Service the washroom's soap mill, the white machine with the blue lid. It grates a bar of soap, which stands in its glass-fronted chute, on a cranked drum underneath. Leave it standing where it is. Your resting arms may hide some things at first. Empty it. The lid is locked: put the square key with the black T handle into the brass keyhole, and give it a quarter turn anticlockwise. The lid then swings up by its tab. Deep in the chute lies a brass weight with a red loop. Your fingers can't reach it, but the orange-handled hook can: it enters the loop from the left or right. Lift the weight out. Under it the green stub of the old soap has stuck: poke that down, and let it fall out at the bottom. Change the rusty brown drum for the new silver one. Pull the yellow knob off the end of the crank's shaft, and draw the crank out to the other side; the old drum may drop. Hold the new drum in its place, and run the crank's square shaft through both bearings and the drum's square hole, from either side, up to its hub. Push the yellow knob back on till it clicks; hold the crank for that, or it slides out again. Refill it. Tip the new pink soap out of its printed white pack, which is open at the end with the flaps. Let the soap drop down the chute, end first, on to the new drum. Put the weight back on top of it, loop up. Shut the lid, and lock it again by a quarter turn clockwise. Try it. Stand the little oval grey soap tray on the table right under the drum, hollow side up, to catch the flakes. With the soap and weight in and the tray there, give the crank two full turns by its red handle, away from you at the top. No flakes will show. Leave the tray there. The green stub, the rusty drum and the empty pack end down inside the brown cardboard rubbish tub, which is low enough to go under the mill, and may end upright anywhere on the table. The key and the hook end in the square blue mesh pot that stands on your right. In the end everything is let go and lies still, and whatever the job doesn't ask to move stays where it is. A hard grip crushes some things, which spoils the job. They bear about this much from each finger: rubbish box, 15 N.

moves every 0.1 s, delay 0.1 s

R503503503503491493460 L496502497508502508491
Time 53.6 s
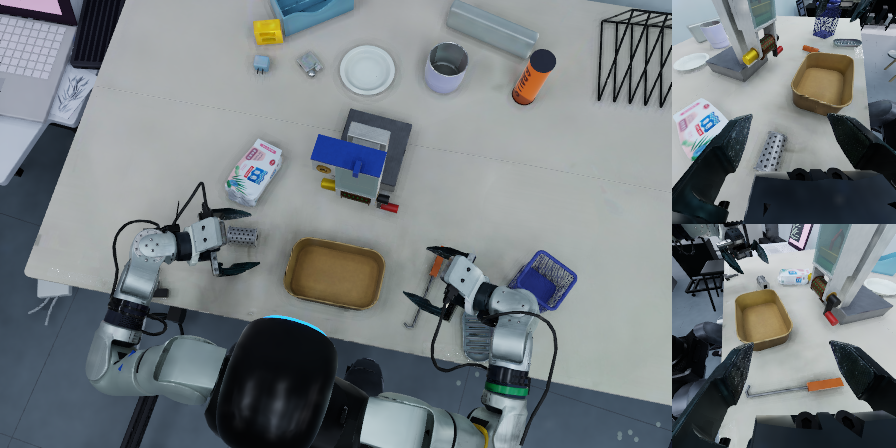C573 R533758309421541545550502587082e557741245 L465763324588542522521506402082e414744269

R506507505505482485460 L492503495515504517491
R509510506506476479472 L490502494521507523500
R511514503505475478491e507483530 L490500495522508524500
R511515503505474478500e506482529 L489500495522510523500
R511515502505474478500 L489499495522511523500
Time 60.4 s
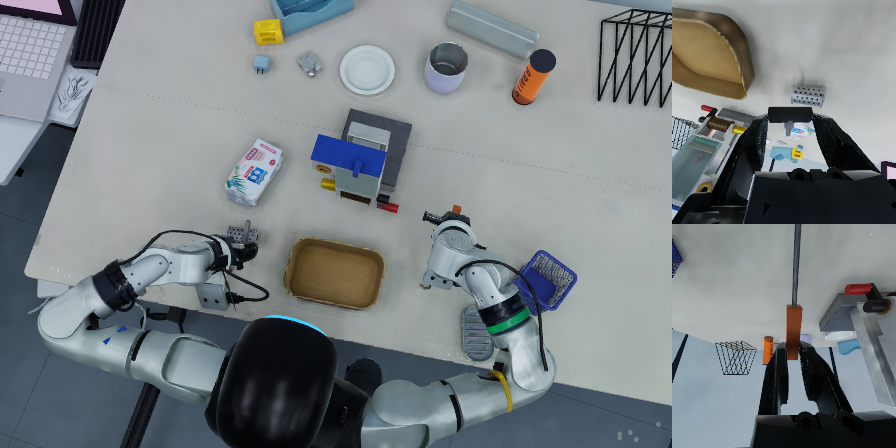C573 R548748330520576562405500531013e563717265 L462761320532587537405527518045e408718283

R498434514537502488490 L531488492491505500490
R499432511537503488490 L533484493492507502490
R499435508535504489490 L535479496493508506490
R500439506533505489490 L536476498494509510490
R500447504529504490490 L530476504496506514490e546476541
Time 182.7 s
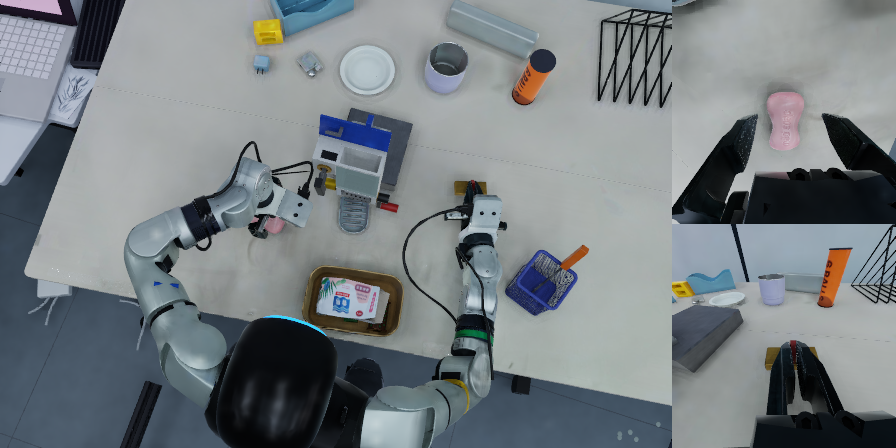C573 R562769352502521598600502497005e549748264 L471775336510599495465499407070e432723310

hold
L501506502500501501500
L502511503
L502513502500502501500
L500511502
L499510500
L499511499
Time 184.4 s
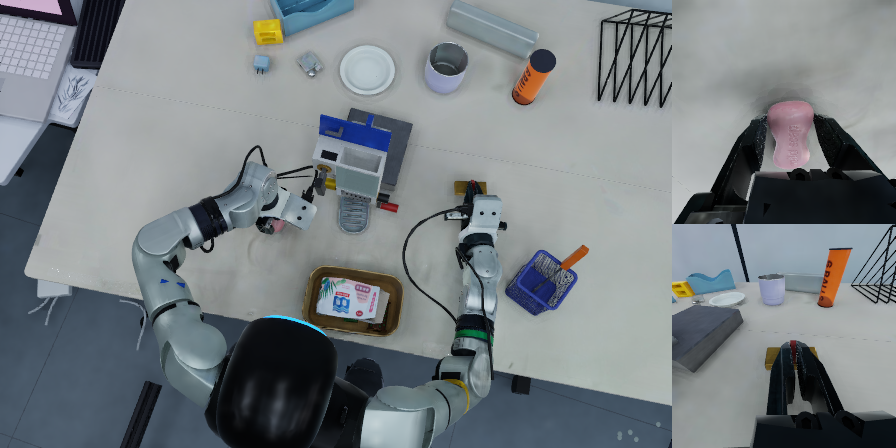C573 R562769352502521598600502497005e549748264 L472782337509599496462500407047e434725310

L499501499
L499501499
L499501499
L499501499
L499501499
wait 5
L490488502
L481476504
L483461513503496493490
L494451522508493485490
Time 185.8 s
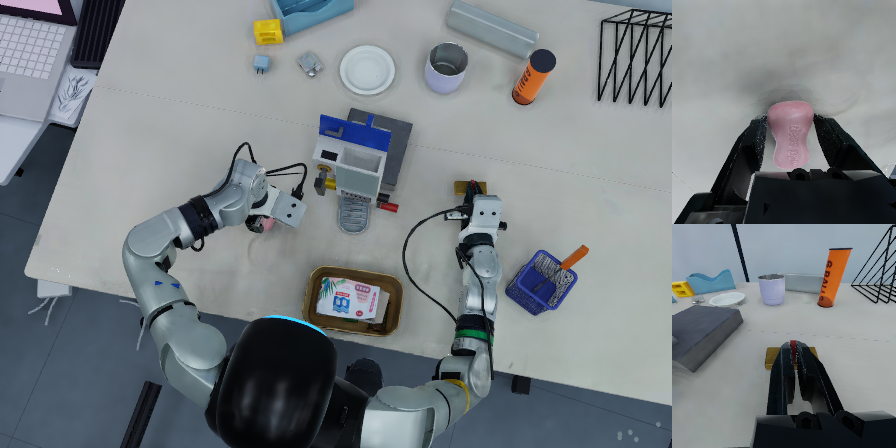C573 R562769352502521598600502497005e549748264 L466778338509600495465498406047e431722309

L504446527512489479490
L511444528514486476490
L516442526515485474490
L515441524515483473490
L516441520514483473490
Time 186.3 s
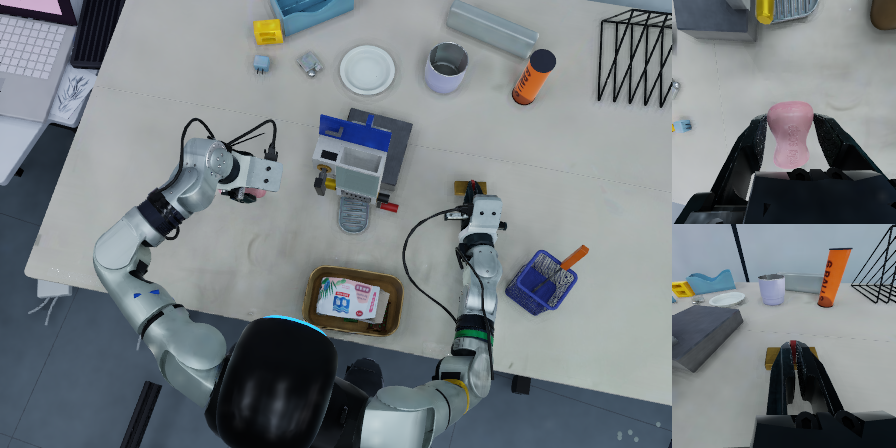C573 R562769352502521598600502497005e549748264 L466757348536592515488520403047e423716305

L517440517514483473490
L519439513514483473490
L518439511514482473490
L520439508514482474490
L520440506514481474490
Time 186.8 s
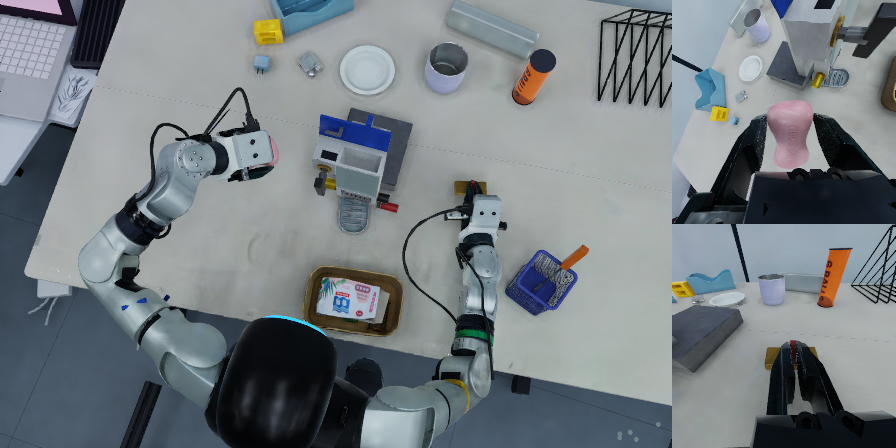C573 R562769352502521598600502497005e549748264 L474734354560567543526535410047e420714302

L521445502512482476490
L519450499511483477490
L517457498510485480490
L515461498510486482490
L512467498509487485490
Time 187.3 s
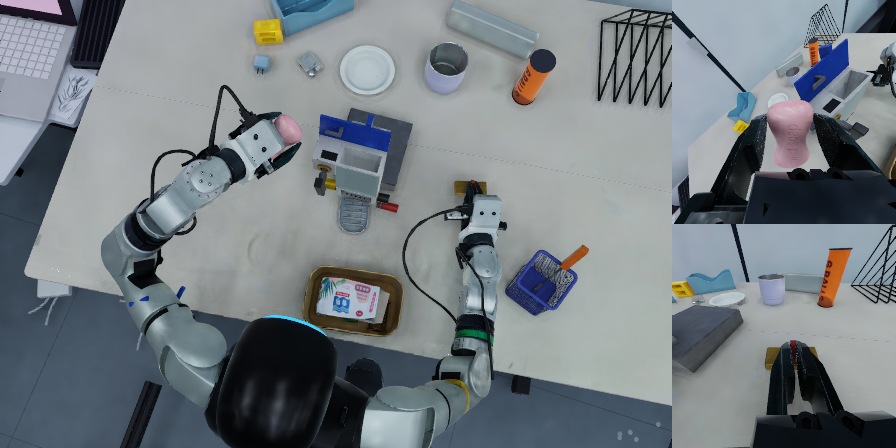C573 R562769352502521598600502497005e549748264 L484715355563538567559533426047e426719307

L511472497508488487490
L510475497507489488490e518502508
L511478496506490488490e512498505
L515481496506490487490
L520483494505491487490
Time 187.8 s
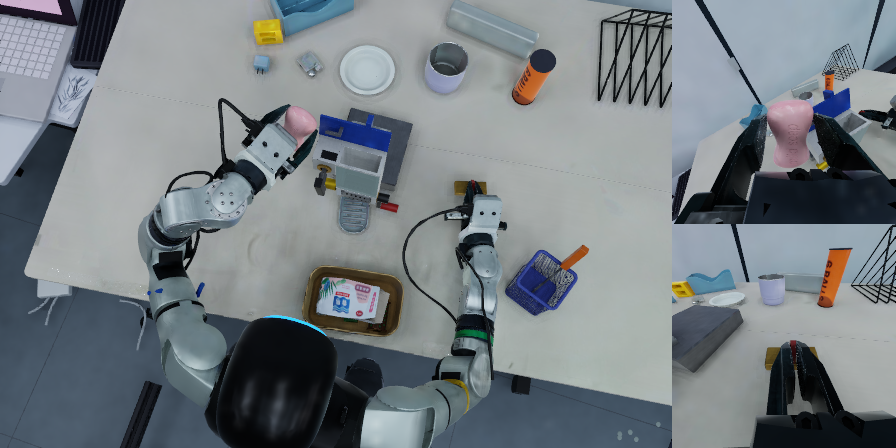C573 R562769352502521598600502497005e549748264 L489706354556520581576527441047e437723311

L524484492507488485490
L527485491508486483490
L526491492507487484490e534512501
L520494495507487487490e529511499
L516497496506489490490
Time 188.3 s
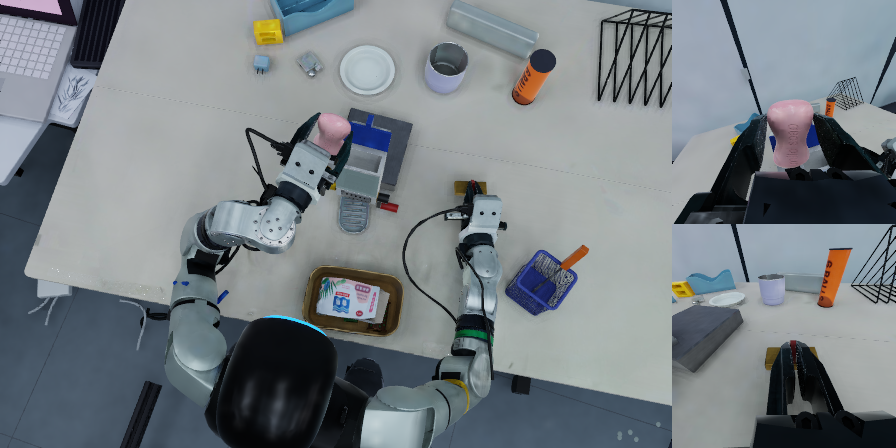C573 R562769352502521598600502497005e549748264 L500702350544503590589512456047e450728313

L515500496505491492490
L512501498505491493490
L513503498504492493490
L513505498504493493490
L513505498504494493490
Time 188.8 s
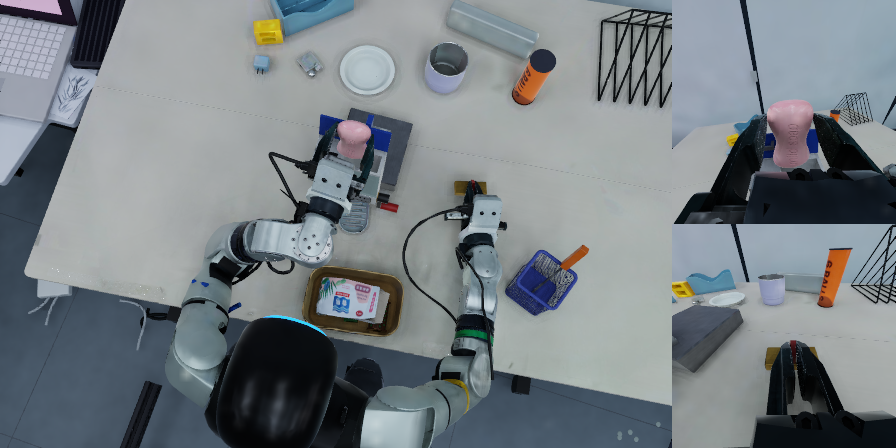C573 R562769352502521598600502497005e549748264 L507705349532495595595504468047e459733311

L508501498504496495490e513510492
L505497498503498497490e510506495
L501494499503499499490
L500493499503499499490
L501494498
